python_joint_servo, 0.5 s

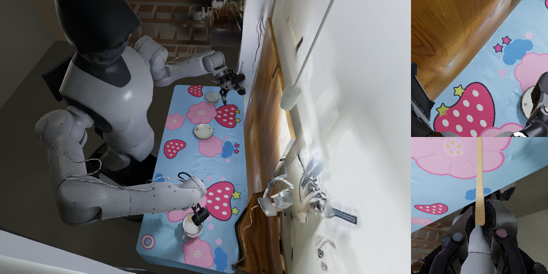R joints 18 -59 -31 -82 49 57 64, 383 -165 178, -31 6 -95, -28 -96 3, 11. L joints 102 -68 -136 -113 32 -49 -66, 357 445 242, 75 -32 -57, -40 -92 -1, 121. Camera 639 -389 1117, -28 50 -82, 87 50 1
right.servo_j([0.310, -1.028, -0.548, -1.437, 0.851, 0.993, 1.123])
right.gripper.move(0.011)
left.servo_j([1.778, -1.179, -2.373, -1.968, 0.564, -0.860, -1.144])
left.gripper.move(0.121)

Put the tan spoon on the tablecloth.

right.servo_j([0.372, -1.021, -0.582, -1.483, 0.900, 0.996, 1.109])
right.gripper.move(0.000)
